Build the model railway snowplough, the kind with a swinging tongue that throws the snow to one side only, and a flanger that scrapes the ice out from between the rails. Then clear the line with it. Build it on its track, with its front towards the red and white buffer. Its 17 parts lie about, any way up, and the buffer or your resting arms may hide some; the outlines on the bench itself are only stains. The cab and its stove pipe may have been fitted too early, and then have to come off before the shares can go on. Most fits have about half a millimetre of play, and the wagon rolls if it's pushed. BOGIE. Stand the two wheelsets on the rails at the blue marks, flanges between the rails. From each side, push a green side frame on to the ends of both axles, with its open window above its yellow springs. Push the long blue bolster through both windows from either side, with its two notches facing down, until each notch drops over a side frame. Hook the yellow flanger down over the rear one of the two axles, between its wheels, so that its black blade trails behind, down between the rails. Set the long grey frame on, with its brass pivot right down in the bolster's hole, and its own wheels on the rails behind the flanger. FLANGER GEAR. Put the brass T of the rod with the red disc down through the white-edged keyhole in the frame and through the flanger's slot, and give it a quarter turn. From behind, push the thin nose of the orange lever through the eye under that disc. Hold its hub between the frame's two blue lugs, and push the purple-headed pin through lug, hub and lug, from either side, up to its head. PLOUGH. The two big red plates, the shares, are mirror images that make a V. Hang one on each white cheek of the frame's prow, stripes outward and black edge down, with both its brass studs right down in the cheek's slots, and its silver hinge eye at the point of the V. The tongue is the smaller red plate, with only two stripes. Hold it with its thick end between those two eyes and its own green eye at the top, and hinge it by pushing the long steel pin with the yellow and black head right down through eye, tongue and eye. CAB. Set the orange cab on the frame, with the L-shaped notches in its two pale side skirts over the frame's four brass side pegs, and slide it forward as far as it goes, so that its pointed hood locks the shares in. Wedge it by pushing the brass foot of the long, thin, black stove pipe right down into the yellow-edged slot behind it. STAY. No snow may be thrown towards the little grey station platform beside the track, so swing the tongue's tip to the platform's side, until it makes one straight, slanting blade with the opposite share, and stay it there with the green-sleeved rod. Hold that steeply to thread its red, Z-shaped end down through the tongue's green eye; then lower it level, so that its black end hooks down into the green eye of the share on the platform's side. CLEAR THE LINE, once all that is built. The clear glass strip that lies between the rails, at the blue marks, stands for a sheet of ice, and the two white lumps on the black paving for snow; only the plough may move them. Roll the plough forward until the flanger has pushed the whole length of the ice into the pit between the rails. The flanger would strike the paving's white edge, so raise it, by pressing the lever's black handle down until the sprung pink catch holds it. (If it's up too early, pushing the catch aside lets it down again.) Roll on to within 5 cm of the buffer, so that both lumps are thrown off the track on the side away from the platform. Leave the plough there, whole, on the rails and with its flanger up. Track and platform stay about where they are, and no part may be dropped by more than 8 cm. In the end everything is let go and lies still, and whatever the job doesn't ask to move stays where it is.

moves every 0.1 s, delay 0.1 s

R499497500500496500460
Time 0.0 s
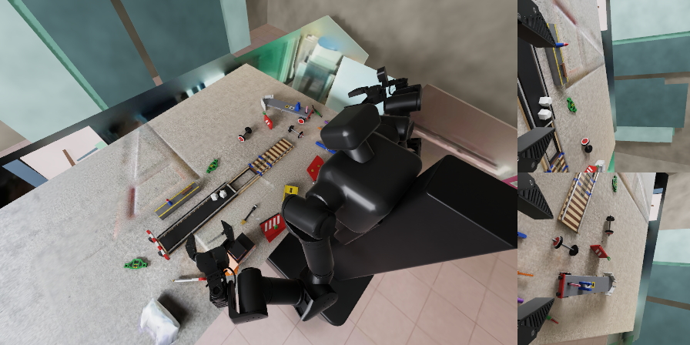C559 R607681466424558531538499593108e665695388 L449686308461529588592500540107e548703259

R499493500499493499460
R496493501497483498460e521477522
R493495501496475497475e526469529
R492501504492467498491
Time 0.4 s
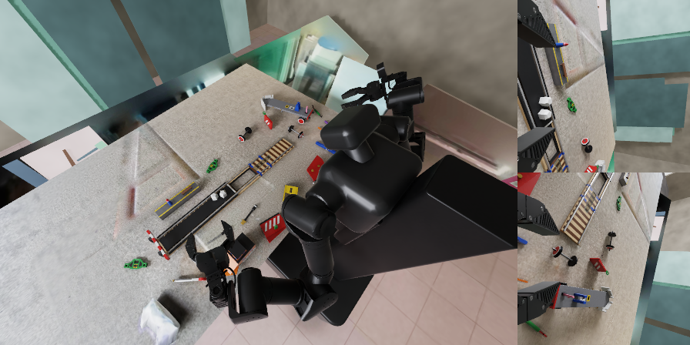C559 R604678465421558518523501597071e668691392 L449686308461529588592500540107e548703259

R486506502487458500500
R479519506477460503500e516432563
R476531508469465502500
R470547512462488497500
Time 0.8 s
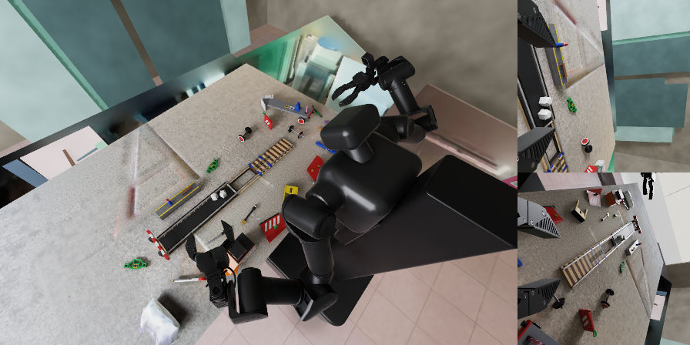C559 R596680466426550455461522589062e675669415 L449686308461529588592500540107e548703259

R465557514458508490500
R465555512467525484500e486482522
R467553513475535477500e499498502
R473546504484533478500
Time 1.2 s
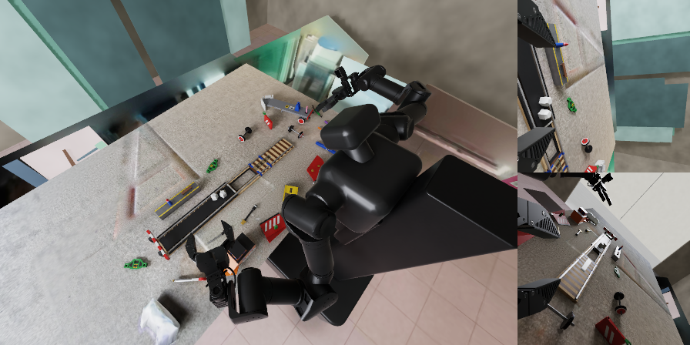C559 R581701473421534450484568571062e669655432 L449686308461529588592500540107e548703259

R476537503491528482500
R484517501496516490500
R484522500498513491500
R480537504499519486500
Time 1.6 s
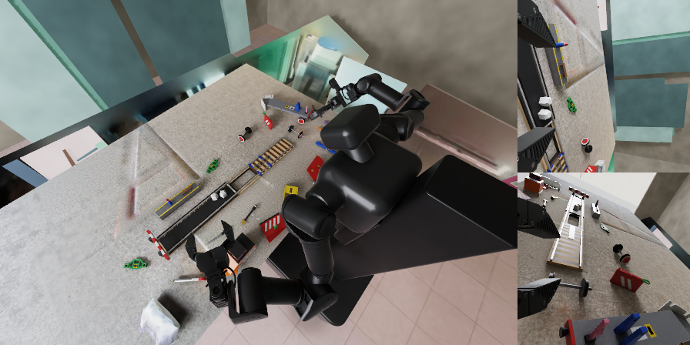C559 R572717475417550475527575560062e670663428 L449686308461529588592500540107e548703259

R482540498499514491500
R484537497499508495500e489526492
R489527497499503497500
R492514499
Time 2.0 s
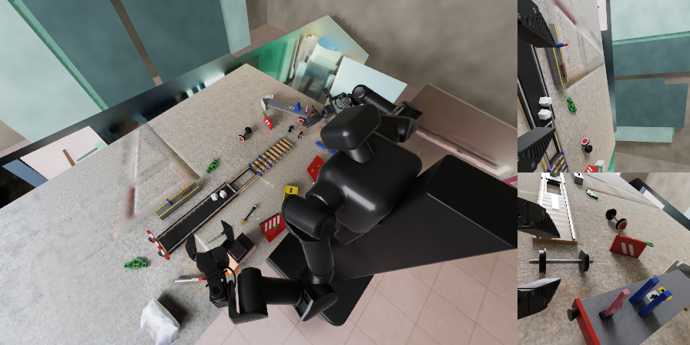C559 R567733475422561488547571553062e667673424 L449686308461529588592500540107e548703259

R497506501
R499503499
hold
hold
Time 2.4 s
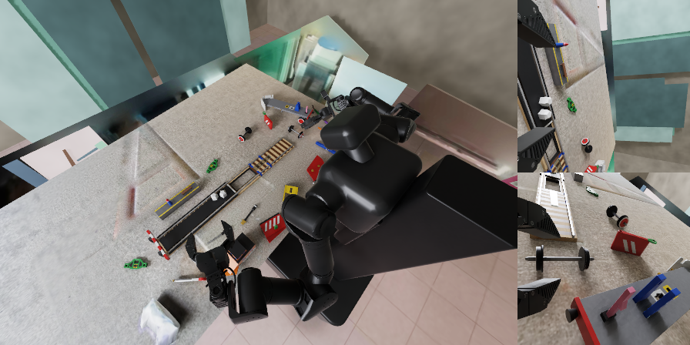C559 R565735475422561488547570553062e666674425 L449686308461529588592500540107e548703259

R496503500500501500471
R493506499500501500471
R486511496499501500479
R482516496499501500492
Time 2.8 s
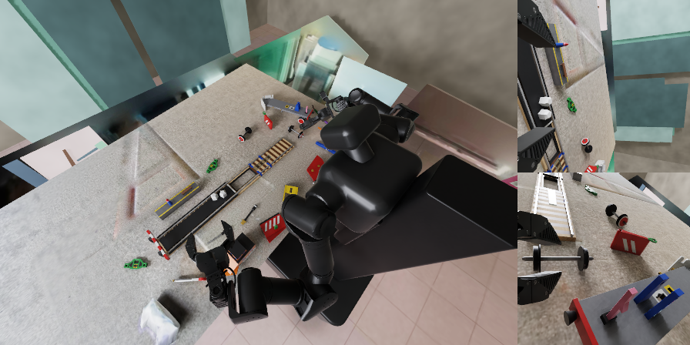C559 R563737475422561489548570553038e664676424 L449686308461529588592500540107e548703259

R483514496
R486511498
R489507499
R491506499
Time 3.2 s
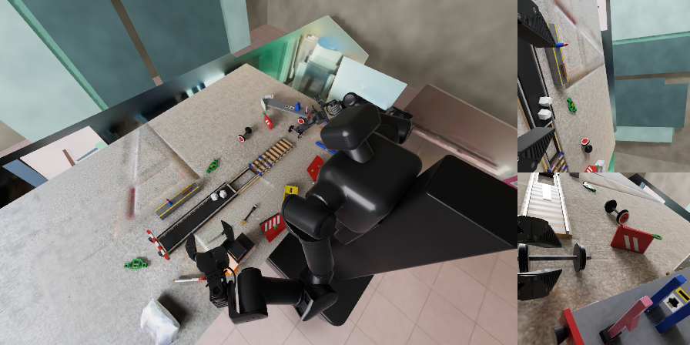C559 R557742474421561489548571552034e661679425 L449686308461529588592500540107e548703259

R495504500
R498502500
hold
hold
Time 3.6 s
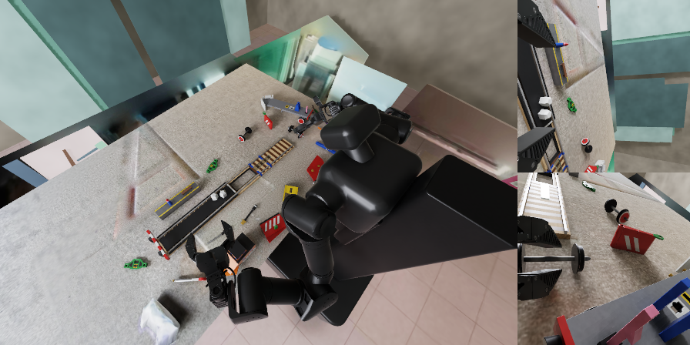C559 R555743473421561489548571552034e659680425 L449686308461529588592500540107e548703259

hold
R500501500500500500466
R500501500500500500466
R500500500500500500477
R500500500500500500493
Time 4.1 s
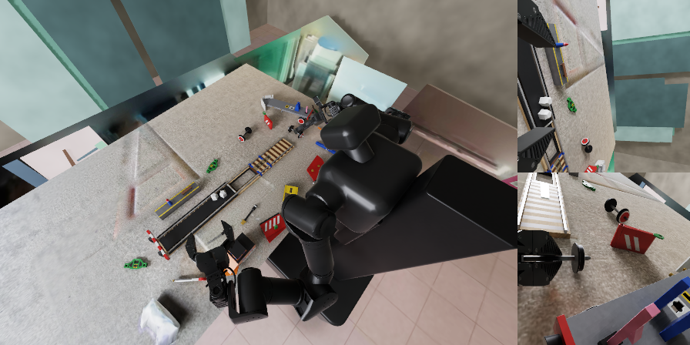C559 R555743474421561489548571552008e659680425 L449686308461529588592500540107e548703259

R500500500500500500492
R500500500500500500492
R500494500
R500488500
R496473495
R493463492500499502492
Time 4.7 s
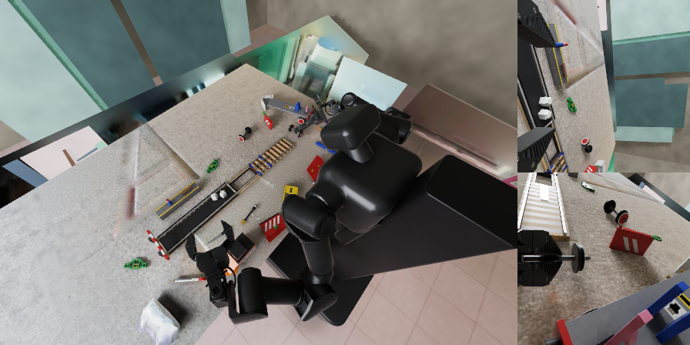C559 R555740473422561489548571551008e659680425 L449686308461529588592500540107e548703259

R480457477498495505492
R471457464495493506492
R464459454490489501492
R463464451485486495492
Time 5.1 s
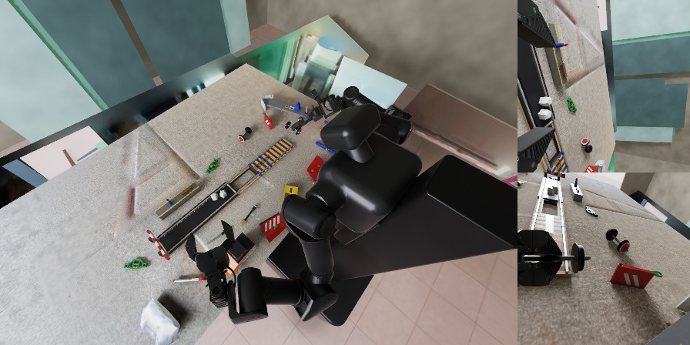C559 R546724461420556480541577549008e658678428 L449686308461529588592500540107e548703259

R459481453493489486492
R456498454502492479492
R451504446510496483492
R447506447517500489492
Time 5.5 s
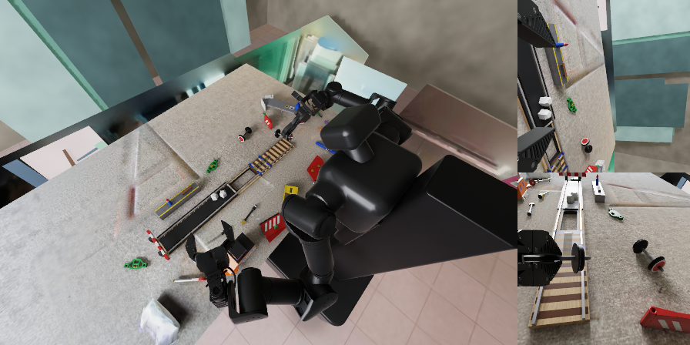C559 R529720443438572469554568549008e643675439 L449686308461529588592500540107e548703259

R448507442519501493492
R447507441520502496492
R448508442520503498492
R449510442519502499492
